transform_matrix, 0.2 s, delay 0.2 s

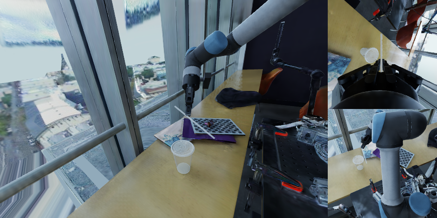R 604 98 261, -22 66 -72, -33 65 69, 8. Camera 393 509 481, 58 -71 -40, -79 -60 -10
matrix: -0.919 -0.328 -0.217 0.604 -0.386 0.645 0.659 0.098 -0.076 0.690 -0.720 0.261; gripper: 0.008

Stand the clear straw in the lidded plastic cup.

matrix: -0.717 -0.675 -0.175 0.604 -0.562 0.411 0.718 0.101 -0.412 0.613 -0.674 0.265
